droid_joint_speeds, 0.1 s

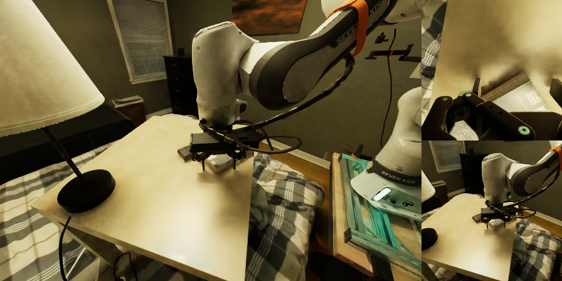R joints 12 24 30 -104 -15 120 104, 485 400 10, -2 -1 -100, 82 57 -2, 88. Camera 317 669 336, 48 -66 -57, -82 -57 -4

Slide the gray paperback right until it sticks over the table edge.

[-0.16, -0.11, 0.01, -0.14, 0.05, 0.04, -0.36, 0.00]
